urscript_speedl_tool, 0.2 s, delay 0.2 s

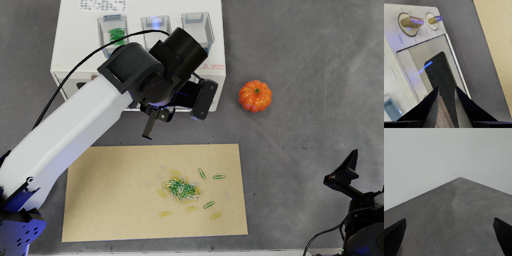R 398 660 228, 37 7 92, 88 30 -38, 88. L -2 636 349, 12 92 38, -34 40 -85, 16. Camera 857, 7 91 41, 100 -7 0

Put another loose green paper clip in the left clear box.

speedl(in_tool([0.000, 0.000, 0.000, 0.00, 0.00, 0.00]), a=5) # right
rq_move(0) # right
speedl(in_tool([0.185, 0.054, 0.221, -0.58, 0.23, 1.08]), a=5) # left
rq_move(204) # left
